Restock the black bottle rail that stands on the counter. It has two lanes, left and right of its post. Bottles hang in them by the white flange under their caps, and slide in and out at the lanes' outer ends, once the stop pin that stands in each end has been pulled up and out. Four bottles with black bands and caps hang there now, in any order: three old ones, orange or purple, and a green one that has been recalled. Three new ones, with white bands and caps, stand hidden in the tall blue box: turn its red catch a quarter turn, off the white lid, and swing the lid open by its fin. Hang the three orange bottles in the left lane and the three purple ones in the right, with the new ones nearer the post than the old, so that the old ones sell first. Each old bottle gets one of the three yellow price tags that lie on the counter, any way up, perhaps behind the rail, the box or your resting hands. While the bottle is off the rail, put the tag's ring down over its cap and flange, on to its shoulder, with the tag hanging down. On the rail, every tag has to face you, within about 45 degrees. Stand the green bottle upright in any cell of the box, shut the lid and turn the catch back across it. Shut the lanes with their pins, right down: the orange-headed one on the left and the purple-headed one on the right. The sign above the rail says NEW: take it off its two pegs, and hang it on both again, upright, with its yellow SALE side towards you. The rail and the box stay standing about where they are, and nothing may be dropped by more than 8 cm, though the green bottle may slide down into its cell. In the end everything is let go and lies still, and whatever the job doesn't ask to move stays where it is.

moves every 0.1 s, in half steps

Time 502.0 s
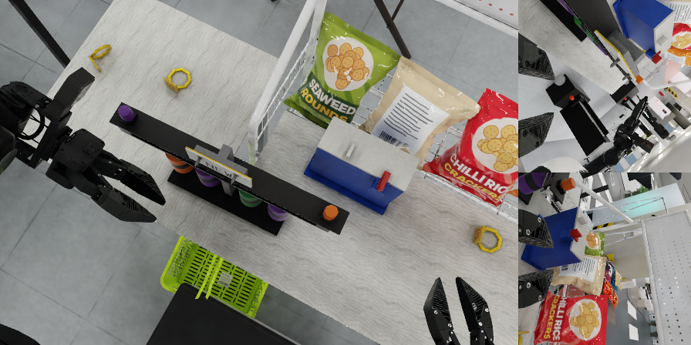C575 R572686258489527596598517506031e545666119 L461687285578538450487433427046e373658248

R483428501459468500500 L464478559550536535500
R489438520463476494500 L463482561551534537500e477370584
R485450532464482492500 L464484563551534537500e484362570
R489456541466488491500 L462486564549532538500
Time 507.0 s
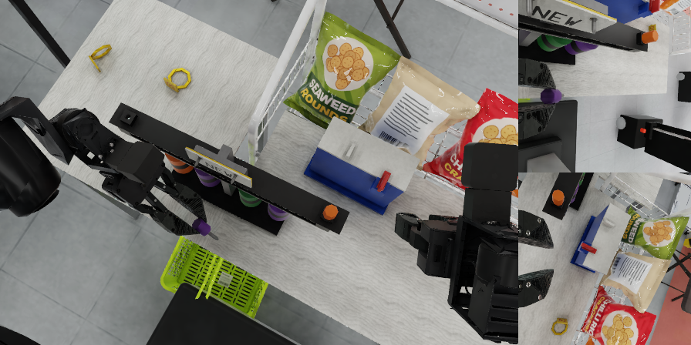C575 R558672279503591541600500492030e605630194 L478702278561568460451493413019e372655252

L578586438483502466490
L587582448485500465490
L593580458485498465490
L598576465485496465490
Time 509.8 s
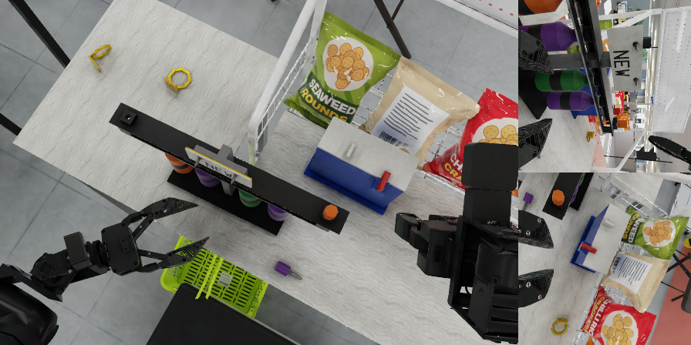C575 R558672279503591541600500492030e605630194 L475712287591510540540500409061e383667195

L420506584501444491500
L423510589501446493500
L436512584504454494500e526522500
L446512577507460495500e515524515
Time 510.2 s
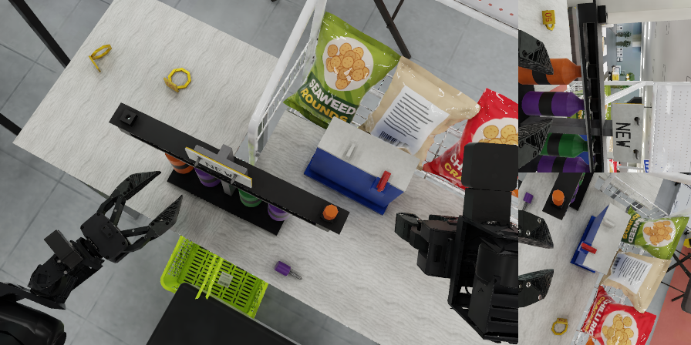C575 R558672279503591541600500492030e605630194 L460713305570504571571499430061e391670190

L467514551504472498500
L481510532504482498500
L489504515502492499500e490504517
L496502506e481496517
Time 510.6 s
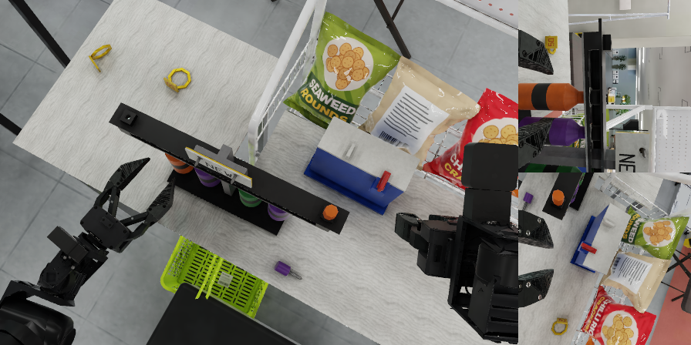C575 R558672279503591541600500492030e605630194 L456715311562502579579500438061e392673192

hold
hold
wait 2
L512504512
L524506525
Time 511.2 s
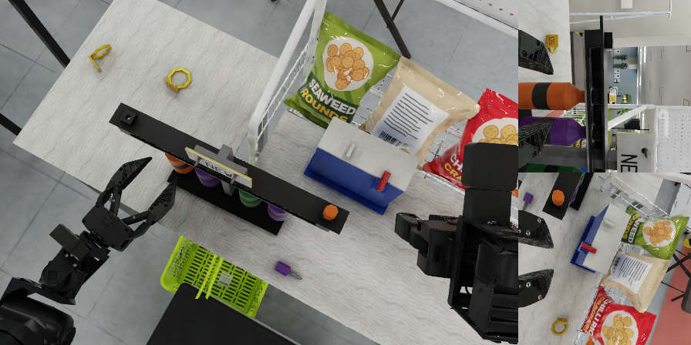C575 R558672279503591541600500492030e605630194 L458715312562503579579500438061e391673194

L532502534e494518542
L532500541e490516548
L529500531
L521500524
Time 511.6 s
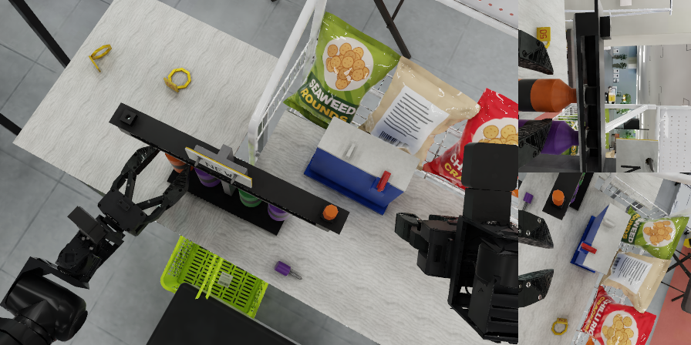C575 R558672279503591541600500492030e605630194 L464715319562502578579500438061e391676200

L509502511500500500474
L502500506500500500474e487498516
L501502502500500500479e486496513
L502502499501502502491
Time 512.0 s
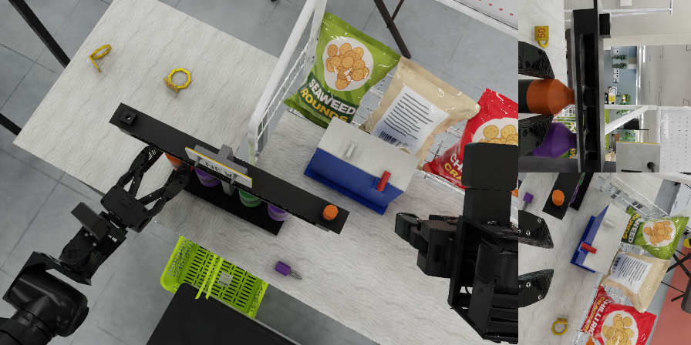C575 R558672279503591541600500492030e605630194 L464715320562502579579500438045e390676203

L502502499500500500491
L500502500500500500491
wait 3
L477500512
L456498523
L427498538
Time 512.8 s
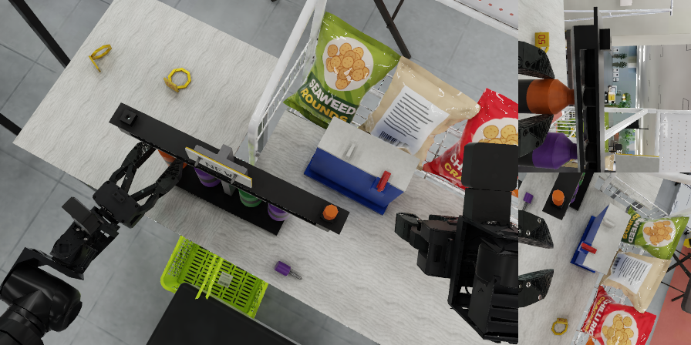C575 R558672279503591541600500492030e605630194 L459715323563502578578499437046e388676205

L418498542
L413498546
L415498545
L415498545
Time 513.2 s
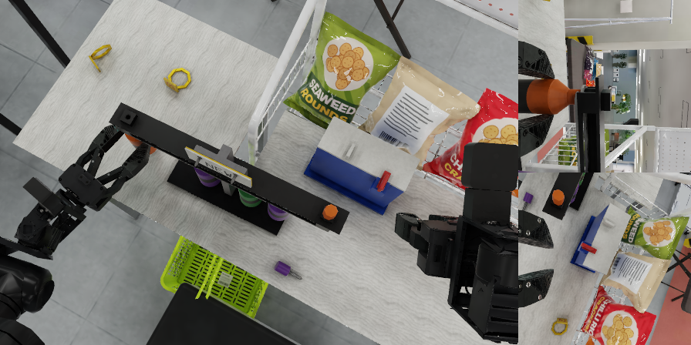C575 R558672279503591541600500492030e605630194 L443715331563502578578499437046e384674210

L415498545e497502523
L405498543501490502490e502506510
L394490543504480498490
L399496534502476499490
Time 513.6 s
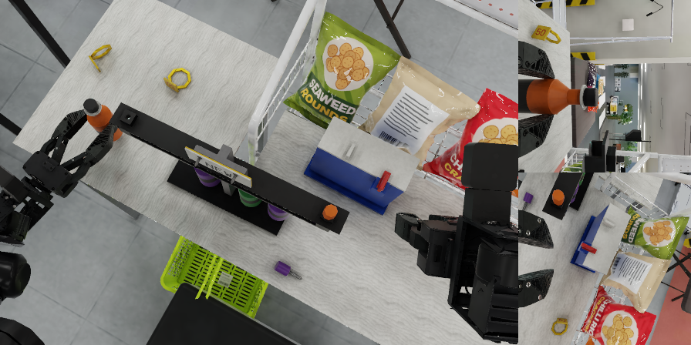C575 R558672279503591541600500492030e605630194 L424717339556503583583500444046e384674212

L409498530502476499490
L437506520504484498490
L460514513504490498490
L483518507
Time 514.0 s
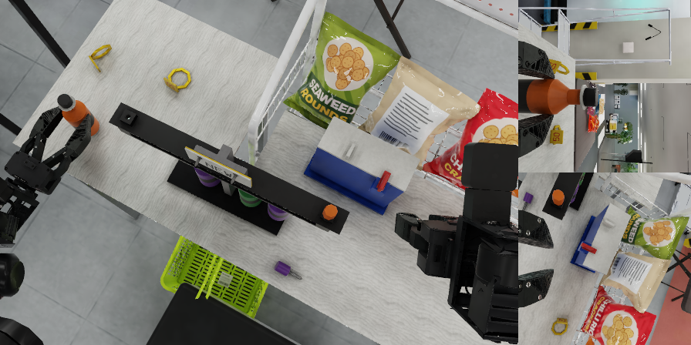C575 R558672279503591541600500492030e605630194 L412720342547503588588500453046e385676214

L495520504
L502510504
hold
hold
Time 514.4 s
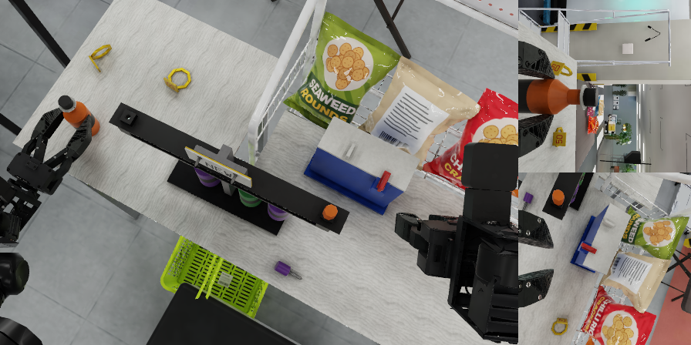C575 R558672279503591541600500492030e605630194 L412722343547502588588500453046e387678215

hold
L502498499500500500522
L502498499500500500522
L487494475500500500519
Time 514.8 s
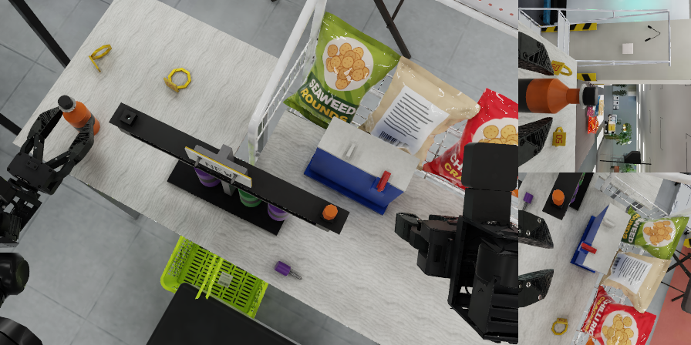C575 R558672279503591541600500492030e605630194 L412722342547502588588500453061e387677214

L473492453500500500509
L472492434499502498500
L482488427
L518486420498508494494
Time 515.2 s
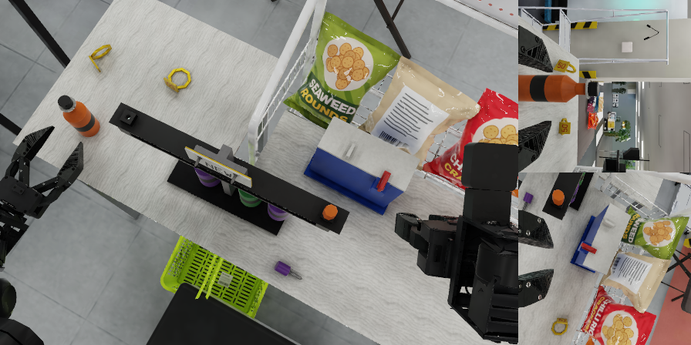C575 R558672279503591541600500492030e605630194 L409720328549502587587498451067e385673205

L553484415496514491494
L591486429494518492495
L615490444495518493500
L632486463499518498500
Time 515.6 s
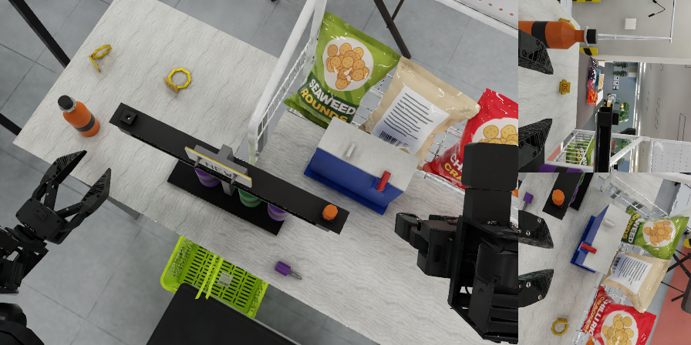C575 R558672279503591541600500492030e605630194 L429718315560502580580493441062e385670197

L636490473498516501500
L637486474501516502500
L636488473503518503500
L617488470506516504500
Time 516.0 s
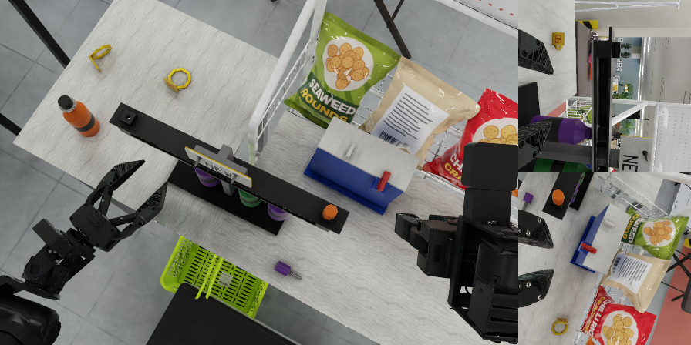C575 R558672279503591541600500492030e605630194 L456717309569503573573496431062e387671196

L601488468506514504500
L571494472505510502500
L546492480504506500500
L518496492e489496509
